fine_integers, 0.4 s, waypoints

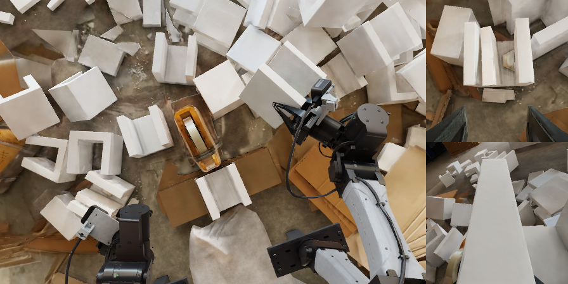R 383 -242 299, 79 55 -26, 44 -81 -39, 20. L 250 226 212, 41 43 -81, 64 -77 -9, 49. Camera 301 -51 970, 7 -3 -100, -33 -94 0
38269,-24187,29870,-20970,-1978,-14068,2000,25031,22571,21204,-25882,-8902,-7950,4942

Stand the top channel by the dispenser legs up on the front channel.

39094,-26827,25371,-21586,-4507,-15601,0,24783,23038,22138,-25422,-9067,-8170,4988
